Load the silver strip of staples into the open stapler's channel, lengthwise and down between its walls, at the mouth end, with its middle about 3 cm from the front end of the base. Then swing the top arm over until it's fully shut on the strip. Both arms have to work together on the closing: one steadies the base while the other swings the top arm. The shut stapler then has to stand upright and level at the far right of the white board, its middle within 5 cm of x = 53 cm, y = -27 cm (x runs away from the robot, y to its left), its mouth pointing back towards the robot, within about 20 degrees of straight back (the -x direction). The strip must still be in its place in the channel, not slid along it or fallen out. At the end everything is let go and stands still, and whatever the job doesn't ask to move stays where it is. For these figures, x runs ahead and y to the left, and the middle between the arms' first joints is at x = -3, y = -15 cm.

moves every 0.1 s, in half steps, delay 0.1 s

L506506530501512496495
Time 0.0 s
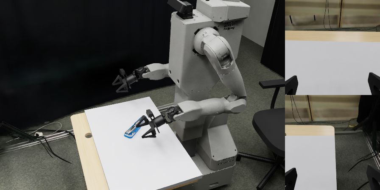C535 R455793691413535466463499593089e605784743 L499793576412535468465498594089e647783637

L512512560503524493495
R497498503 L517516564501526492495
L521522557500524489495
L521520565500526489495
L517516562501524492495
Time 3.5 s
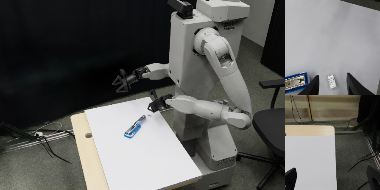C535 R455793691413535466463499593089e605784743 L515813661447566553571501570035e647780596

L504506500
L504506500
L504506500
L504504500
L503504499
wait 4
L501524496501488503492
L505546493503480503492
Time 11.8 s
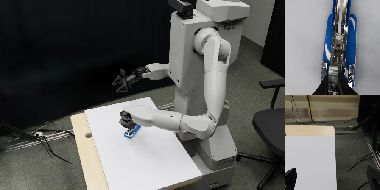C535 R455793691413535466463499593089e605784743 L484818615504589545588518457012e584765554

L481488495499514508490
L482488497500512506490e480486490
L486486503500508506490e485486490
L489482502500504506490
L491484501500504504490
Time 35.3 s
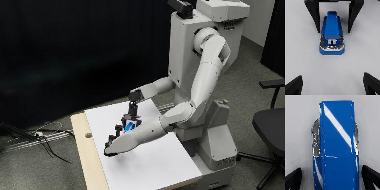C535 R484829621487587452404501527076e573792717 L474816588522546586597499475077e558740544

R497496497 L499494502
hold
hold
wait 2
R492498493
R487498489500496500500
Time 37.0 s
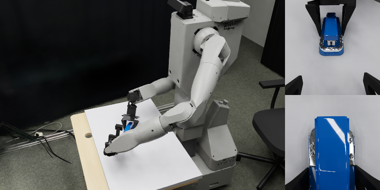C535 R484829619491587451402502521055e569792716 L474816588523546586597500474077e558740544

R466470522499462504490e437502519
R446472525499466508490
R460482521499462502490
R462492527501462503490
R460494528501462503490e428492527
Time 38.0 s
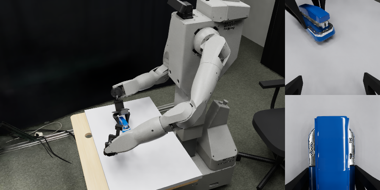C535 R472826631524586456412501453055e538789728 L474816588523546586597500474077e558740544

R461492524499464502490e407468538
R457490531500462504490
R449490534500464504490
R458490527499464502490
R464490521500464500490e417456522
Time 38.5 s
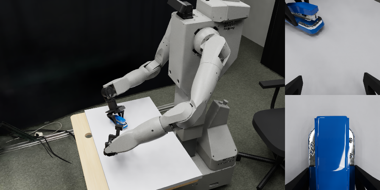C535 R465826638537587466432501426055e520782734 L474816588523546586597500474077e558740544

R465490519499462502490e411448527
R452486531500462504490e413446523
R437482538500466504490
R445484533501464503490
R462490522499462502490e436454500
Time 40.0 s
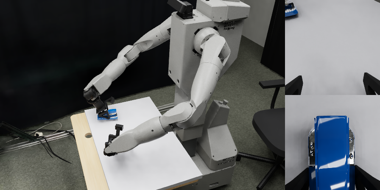C535 R447827655549586510520500402055e483753733 L474816588523546586597500474077e558740544

R483498500499488502490
R482494496497494501490
R489502496e481474495
R497510497e478470496
R491504497
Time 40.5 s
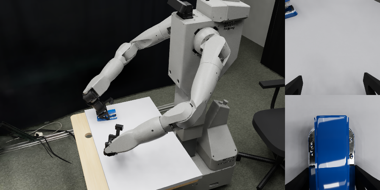C535 R445829655549586513526500403055e479748732 L474816588523546586597500474077e558740544

R493504502
Re489484500
Re489484500
hold
hold
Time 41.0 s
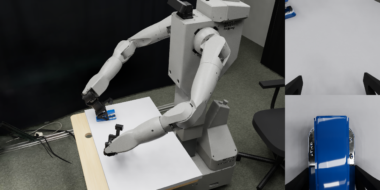C535 R444829655549586513526500403055e476744731 L474816588523546586597500474077e558740544

hold
hold
hold
hold
R501500498500500500521
R498500499499500502521
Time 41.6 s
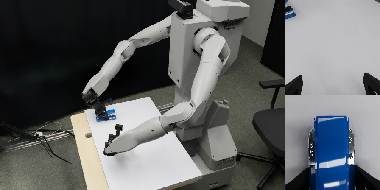C535 R444829655549586512525500403056e476743731 L474816588523546586597500474077e558740544

R498488499500500500520e481468506
R500476506e475456510
R493444506
R483414500
R479406494
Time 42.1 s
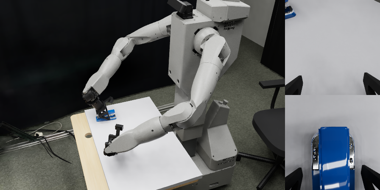C535 R446824657550585514526501403075e473737733 L474816588523546586597500474077e558740544

R470400489e467432513
R480436490e476450506
R487468495
R496488494
R508504501
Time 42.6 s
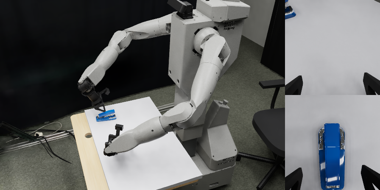C535 R440810655548587512525500403075e468728735 L474816588523546586597500474077e558740544

R508502501
R503496499
R499494497
R498496499
hold
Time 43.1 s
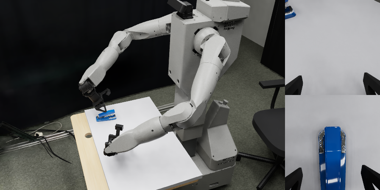C535 R441810655549586513525500403075e469729735 L474816588523546586597500474077e558740544

hold
hold
hold
hold
hold
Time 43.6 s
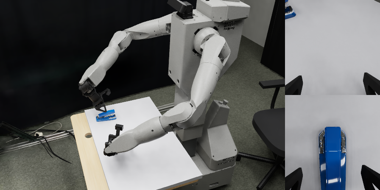C535 R441810655549586513525500403075e469729735 L474816588523546586597500474077e558740544

hold
hold
hold
hold
hold
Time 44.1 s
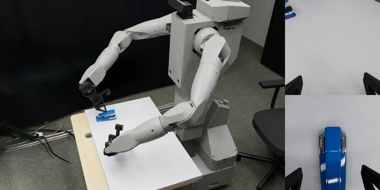C535 R441810655549586513525500403075e469729735 L474816588523546586597500474077e558740544

done
